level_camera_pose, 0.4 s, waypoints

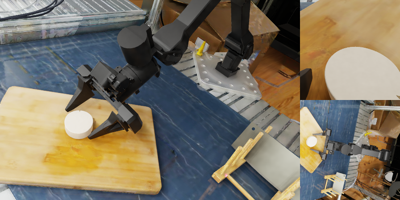R -40 386 380, -60 57 -56, -68 0 73, 84. Camera 427, 17 61 78, 96 -27 0
R490597345440557444432500573084

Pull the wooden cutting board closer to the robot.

R491590335442558443428496569059
